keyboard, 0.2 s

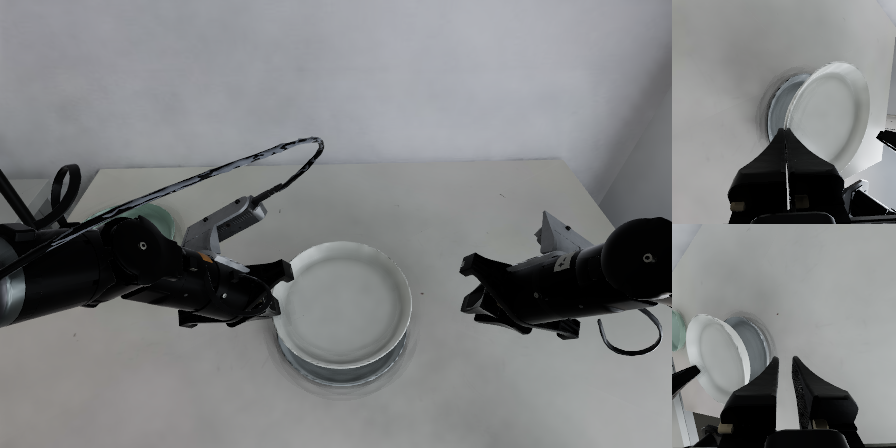R 164 416 267, -38 85 37, 83 49 -27, 18. L -90 426 278, 42 84 33, 87 -48 12, 3. Camera 507, -1 71 71, 100 2 0

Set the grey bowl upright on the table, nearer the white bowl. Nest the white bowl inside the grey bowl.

R> x1 L> x3
